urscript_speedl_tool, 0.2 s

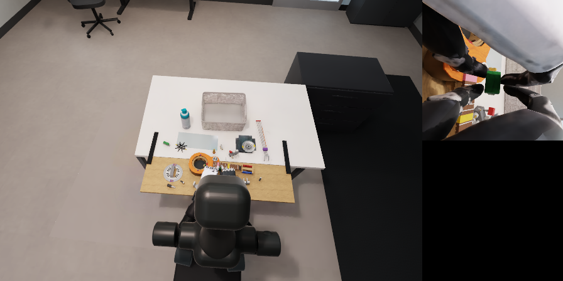R 77 1153 498, -43 44 79, -2 -88 47, 23, tips -16 96 167, -16 143 177, -33 104 137, -39 104 115, -53 104 115. L 64 1147 488, 66 48 58, 31 -87 38, 15, tips 42 112 146, 41 157 144, 50 116 106, 63 116 91, 86 113 82. Camera 1286, 2 86 52, 100 -2 0

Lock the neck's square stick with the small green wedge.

speedl(in_tool([0.001, 0.001, -0.056, 0.00, 0.00, 0.00]), a=5) # right
rq_move(144) # right
set_thumb([0.000, 0.000, 0.000]) # right
set_index([0.000, 0.000, 0.000]) # right
set_middle([0.000, 0.000, 0.000]) # right
set_ring([0.000, 0.000, 0.000]) # right
set_little([0.000, 0.000, 0.000]) # right
speedl(in_tool([0.000, 0.000, 0.000, 0.00, 0.00, 0.00]), a=5) # left
rq_move(255) # left
set_thumb([0.000, 0.000, 0.000]) # left
set_index([0.000, 0.000, 0.000]) # left
set_middle([0.000, 0.000, 0.000]) # left
set_ring([0.000, 0.000, 0.000]) # left
set_little([0.000, 0.000, 0.000]) # left
